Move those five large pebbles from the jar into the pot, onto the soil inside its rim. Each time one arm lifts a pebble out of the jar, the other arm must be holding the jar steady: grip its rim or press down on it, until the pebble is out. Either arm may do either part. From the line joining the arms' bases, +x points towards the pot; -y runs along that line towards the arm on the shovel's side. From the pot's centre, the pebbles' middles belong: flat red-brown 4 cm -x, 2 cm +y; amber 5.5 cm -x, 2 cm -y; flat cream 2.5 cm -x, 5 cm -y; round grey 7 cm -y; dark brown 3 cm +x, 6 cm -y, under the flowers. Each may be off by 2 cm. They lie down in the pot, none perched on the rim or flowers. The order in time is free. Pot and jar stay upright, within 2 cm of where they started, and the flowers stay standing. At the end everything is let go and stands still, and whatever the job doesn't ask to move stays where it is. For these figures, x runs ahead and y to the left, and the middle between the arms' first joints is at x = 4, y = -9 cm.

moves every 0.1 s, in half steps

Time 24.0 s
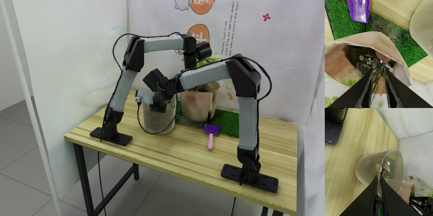C528 R491632504473565571513429569007 L540626540516597519401515503026

R503504499 L445420467496492491531
R503504499 L433422468494482481531
R501504498 L438436468494480481515
R501504498 L426468464488474485500
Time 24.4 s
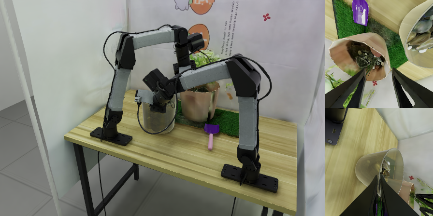C528 R491632504473565571513429569007 L531616536519596519402520496057

R501504498 L418498467481468488500
R503504499 L434506475483472489500
R503504499 L440508478482468486500
R503504499 L436516476480464483500
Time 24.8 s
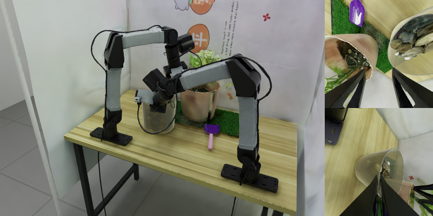C528 R491632504473565571513429569007 L520619533519597515405522479057

R501504498 L430530475476460485500
R501504498 L434532475475458483500
R501504498 L445536476474456484500
R503504499 L451540477472456485500
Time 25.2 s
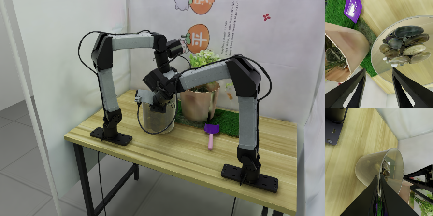C528 R491632504473565571513429569007 L509625531522597509413524456057

R503504499 L459540479472456485500
R503504499 L465536480473458486500
R503504499 L478522482480470487500
R501504498 L482518482481472488500
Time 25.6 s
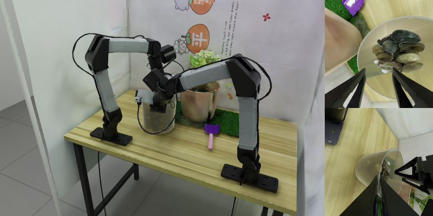C528 R491632504473565571513429569007 L504631530524597503425521437057

R501504498 L486518484480472490500
R501504498 L485516485482474491500
R503504499 L489514487485478490500
R503504499 L489512487487482491500
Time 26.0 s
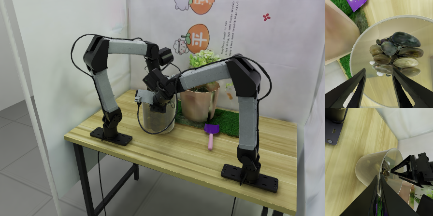C528 R491632504473565571513429569007 L502634530526597500434517426057

R503504499 L489512487489484492500
R501504498 L490512488490490493500
R501504498 L490512488495494493500
R503504499 L493510487497498492500
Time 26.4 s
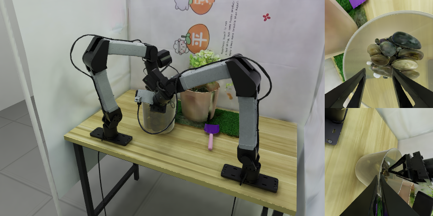C528 R491632504473565571513429569007 L501637529527596498439515422057

R503504499 L495508488499500493500
R503504499 L496502491498500495500
R501504498 L496500491
R501504498 L496500491
R503504499 L496500491
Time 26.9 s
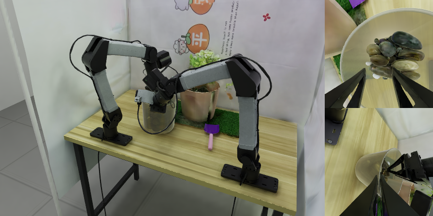C528 R491632504473565571513429569007 L501637529527596498439515422057

R503504499 L496500491
R503504499 L497498492
R501504498 L498498495
R501504498
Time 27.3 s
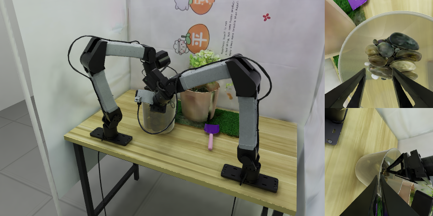C528 R491632504473565571513429569007 L500637528529596497439516422057

R503504499
R503504499
R503504499
R501504498
R501504498
R501504498 L505510503501500498500
R503504499 L512522504502498496500
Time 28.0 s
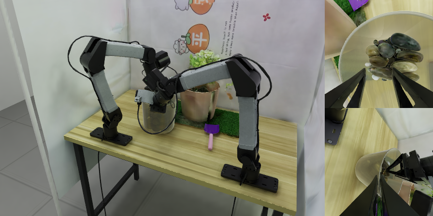C528 R491632504473565571513429569007 L501638528531595498440518422057

R503504499 L511530501
R503504499 L508530497
R501504498 L506522497497500501500
R501504498 L507522495
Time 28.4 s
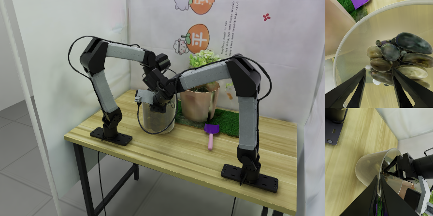C528 R491632504473565571513429569007 L502641529533594499442520421057

R501504498 L506524492
R503504499 L506524492
R503504499 L507526490497502505500
R503504499 L511528492497504505500
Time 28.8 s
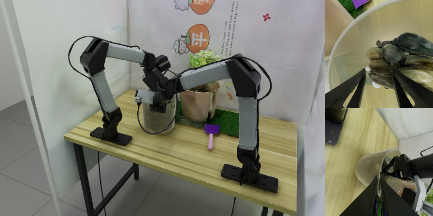C528 R491632504473565571513429569007 L503643529534594500442520421057

R503504499 L510530494497504505500
R501504498 L506526492497504505500
R501504498 L504520493497502505500
R501504498 L501518494499502506500
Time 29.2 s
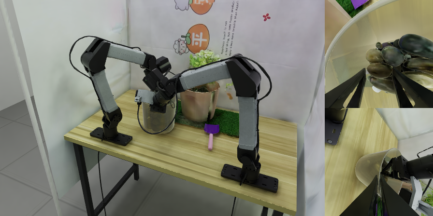C528 R491632504473565571513429569007 L504645529534594499442520421057

R503504499 L501516494499502506500
R503504499 L501516494498502508500
R501504498 L500516496499502506500
R501504498 L501512498499502506500
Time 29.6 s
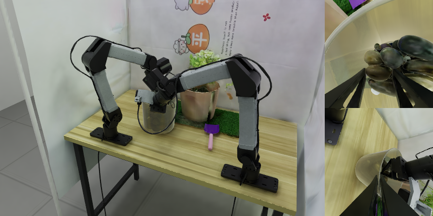C528 R491632504473565571513429569007 L504646528533594498442519421057

R503504499 L500508500
R503504499 L499506502
R503504499 L499506502
R501504498 L499504502
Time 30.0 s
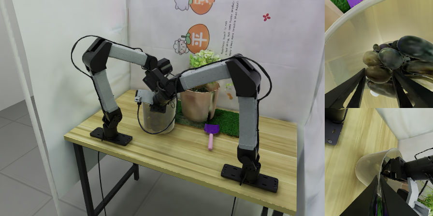C528 R491632504473565571513429569007 L504646528532595498441518421057

R501504498
R501504498
R503504499
R503504499 L501500503500500500495
R501504498 L501500503500500500495
R501504498 L501500503502500501490
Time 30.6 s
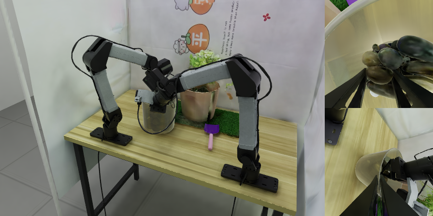C528 R491632504473565571513429569007 L504647527532595497441518421053

R503504499 L501500503502500501490
R503504499 L500500504502500501495
R501504498 L500500504502500501495
R501504498 L501500503503500499495
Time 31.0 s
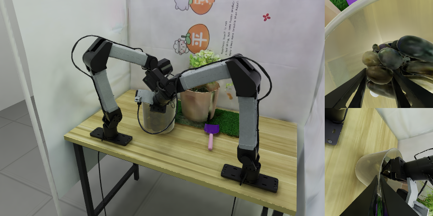C528 R491632504473565571513429569007 L504647527531595497441517421052

R501504498 L501500503502500501505
R503504499
R503504499
R501504498
R501504498
R503504499
R503504499
R501504498
R501504498
R503504499
R503504499
R501504498
R501504498 L496488503
R501504498 L492476503
R503504499 L488446505502500496500
R503504499 L489416508505500494500
R503504499 L513384514512500486500
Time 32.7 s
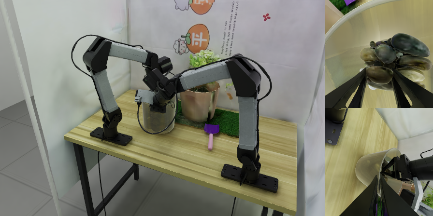C528 R491632504473565571513429569007 L502642527527596496440513421052

R501504498 L534362518518500478500
R501504498 L556360518520500474500
R501504498 L564372511519500476500
R503504499 L572396508517500480500
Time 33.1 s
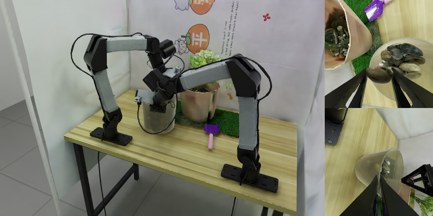C528 R491632504473565571513429569007 L511623531536593506441527424052

R503504499 L575416507514498482500
R503504499 L574434509513496484500
R501504498 L576442510513496484500
R501504498 L576452510514496482500
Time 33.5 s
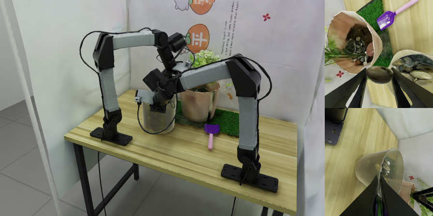C528 R491632504473565571513429569007 L524617533540591512442535426052

R501504498 L575456512515496481500
R503504499 L569462511515496481500
R503504499 L564466511515496481500
R503504499 L558470510515496481500
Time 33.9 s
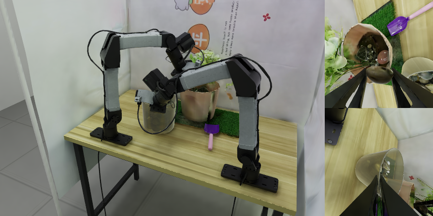C528 R491632504473565571513429569007 L536616535546587519445545429052

R501504498 L551474506514496482500
R501504498 L532472503512498486500
R501504498 L526474502510498485500
R503504499 L525476504510498485500
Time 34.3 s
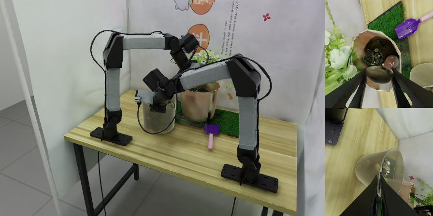C528 R491632504473565571513429569007 L542615537551582525449553432052

R503504499 L521484499508498489500
R503504499 L513496498506498492500
R501504498 L513498498506498492500
R501504498 L512496499509498491500
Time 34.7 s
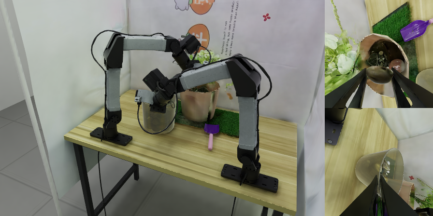C528 R491632504473565571513429569007 L546616538555578529452558435052

R501504498 L510494498510500489500
R503504499 L508494497510500489500
R503504499 L504490497513500489500
R503504499 L502484496514500487500
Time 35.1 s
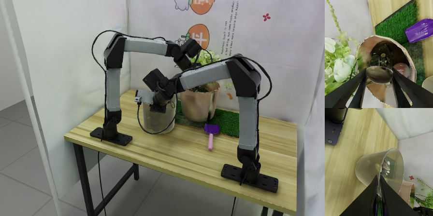C528 R491632504473565571513429569007 L549619538558575534455563437052

R501504498 L497478494510500489500
R501504498 L492468494507502490500
R501504498 L492458494506502489500
R503504499 L492458494506502489500
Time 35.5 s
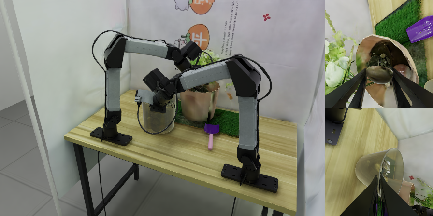C528 R491632504473565571513429569007 L549621538557574535455564438052

R503504499 L492458494505502491500
R501504498 L493456492505502491500
R501504498 L495460493505502491500
R503504499 L496470495504502493500
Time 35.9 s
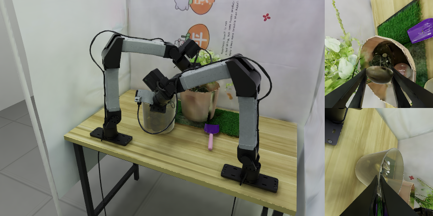C528 R491632504473565571513429569007 L548616538560571536457567439052

R503504499 L498486499
R501504498
R501504498
R503504499
R503504499
R503504499
R501504498
R501504498
R501504498
R503504499
R503504499
R501504498 L516516508498498504500
R501504498 L530532516499494506500
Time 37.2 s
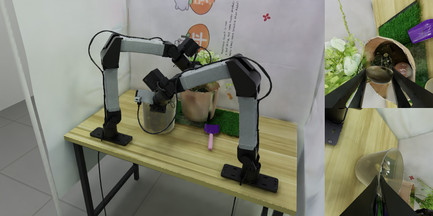C528 R491632504473565571513429569007 L549616538560571537457568440052

R503504499 L542540524500494509500
R503504499 L544540528501492507500
R501504498 L542528528501494503500
R501504498 L540520527
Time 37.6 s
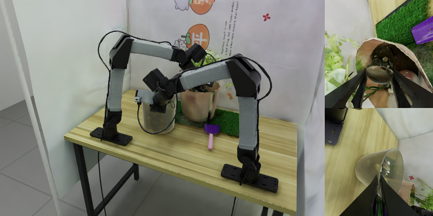C528 R491632504473565571513429569007 L555624541556574537454565439052

R501504498 L540520527
R503504499 L536524530
R503504499 L535526532
R503504499 L530524534
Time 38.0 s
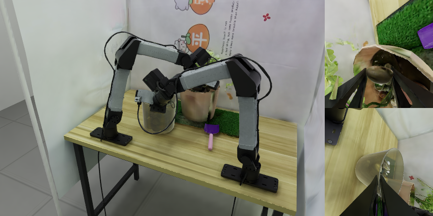C528 R491632504473565571513429569007 L560629543556574538455566439052

R501504498 L523514530
R501504498 L520512526
R501504498 L519512524
R503504499 L519516524
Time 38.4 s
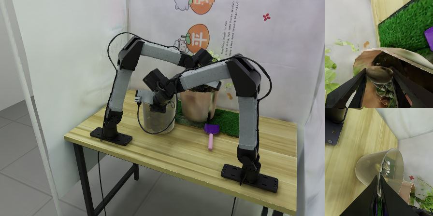C528 R491632504473565571513429569007 L563630545557573539456566439052

R503504499 L512514520
R501504498 L512516520
R501504498 L514512521
R501504498 L518512523
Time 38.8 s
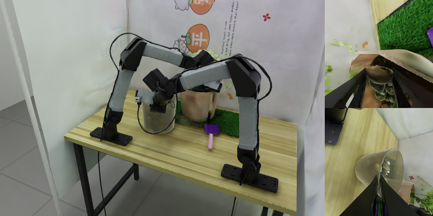C528 R491632504473565571513429569007 L564633546556574538455566439052

R503504499 L518510523
R503504499 L512506520
R501504498 L509502518
R501504498 L508498515
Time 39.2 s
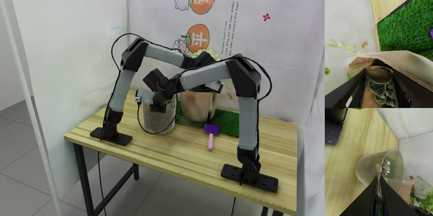C528 R491632504473565571513429569007 L565634547555574539455566439052

R503504499 L508498515
R503504499 L508498515
R501504498 L508498515
R501504498 L505500512
R501504498 L503502506
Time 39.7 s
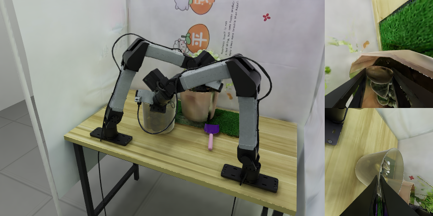C528 R491632504473565571513429569007 L566634549556573539456566439052

R503504499
R503504499
R503504499
R501504498
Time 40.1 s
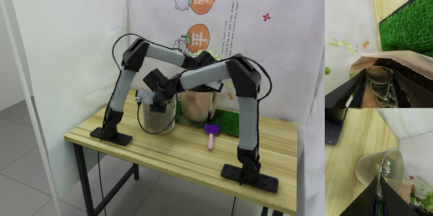C528 R491632504473565571513429569007 L566634549556573539456566439052

R501504498
R503504499 L500500500500500500514
R503504499 L500500500500500500506
R501504498
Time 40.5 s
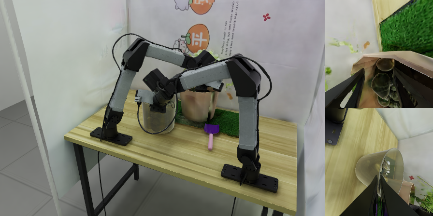C528 R491632504473565571513429569007 L566633549556573539456566439060

R501504498 L498504499
R501504498 L498504499
R503504499 L498504499
R503504499 L498504499
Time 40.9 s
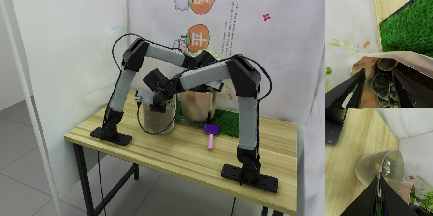C528 R491632504473565571513429569007 L566633549556573539456566439059

R503504499 L498504499
R501504498 L498504499
R501504498 L498504499
R503504499 L498504499
R503504499 L498504499
R501504498 L498504499
R501504498 L498504499
R503504499 L498504499
R503504499 L498504499
R501504498
R501504498
R501504498 L498504499
R503504499 L498504499
R503504499 L481486488
R503504499 L465470477
R501504498 L440436460497500501500
R501504498 L422396446498500499500
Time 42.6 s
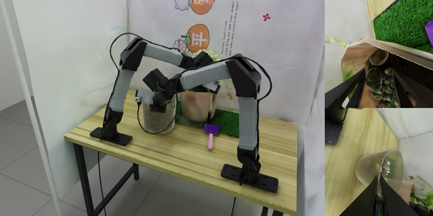C528 R491632504473565571513429569007 L559634546551577537452562437058

R501504498 L411370440491500500500
R503504499 L404372437482500504500
R503504499 L419394440478502504506
R501504498 L436408449479502498506
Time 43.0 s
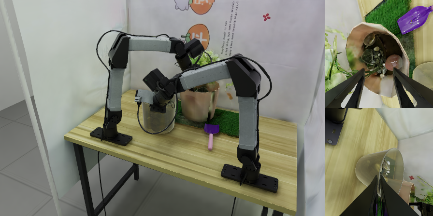C528 R491632504473565571513429569007 L542620538542586530446550433062

R501504498 L439424453479502498500
R503504499 L433442456479500501500
R503504499 L427450462479500501500
R503504499 L431456468480498499500
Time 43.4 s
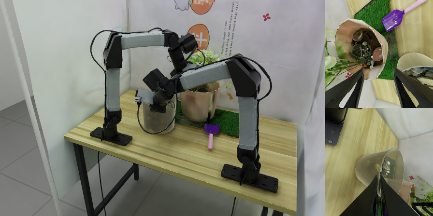C528 R491632504473565571513429569007 L530616532535592520442538428064

R501504498 L430472470478498502500
R501504498 L424488467476500508500
R501504498 L434498470478502507500
R503504499 L432510469477502510500
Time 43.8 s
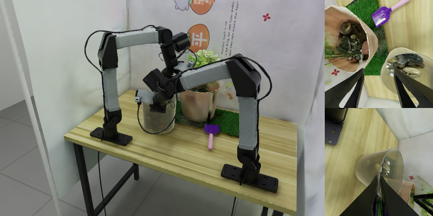C528 R491632504473565571513429569007 L519617529528596510441525423064

R503504499 L427518467475504514500
R503504499 L442512472479504510500
R501504498 L449514473479506510500
R501504498 L443520470476506512500
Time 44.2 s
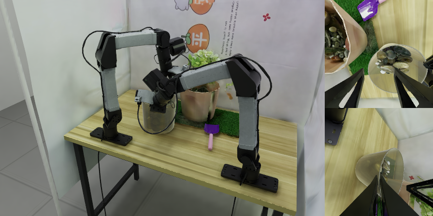C528 R491632504473565571513429569007 L510622527518598499439510421064

R501504498 L435528469470506518500
R503504499 L441528471468506517500
R503504499 L450526474468506517500
R503504499 L457530475467506519500
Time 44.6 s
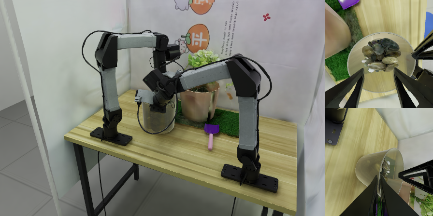C528 R491632504473565571513429569007 L501627524506599484439491421064

R501504498 L473524479475506514500
R501504498 L479522480478506511500
R501504498 L479516480482504509500
R503504499 L478514482482502509500
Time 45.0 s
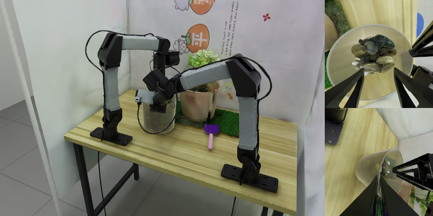C528 R491632504473565571513429569007 L497632523499597475439480424064

R503504499 L479514484486502506500
R503504499 L481512485489502503500
R501504498 L483512485489502503500
R501504498 L489506487493502501500
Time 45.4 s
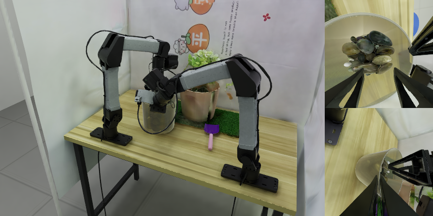C528 R491632504473565571513429569007 L495634522495596471439474425064

R501504498 L490504488
R503504499 L490504488
R503504499 L490504488
R501504498 L493502492
